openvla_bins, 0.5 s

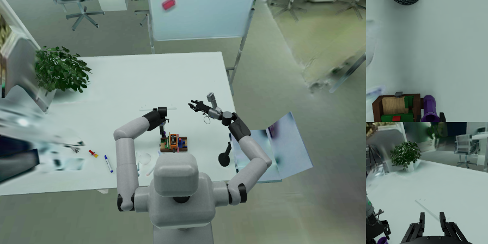R 57 -125 1340, -83 -39 41, 56 -61 55, 26. L -143 76 1443, 0 51 86, -3 -86 51, 35. Camera 1345, 0 -52 -86

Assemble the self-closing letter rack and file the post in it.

128 128 128 128 128 128 98 128 128 128 128 129 130 208
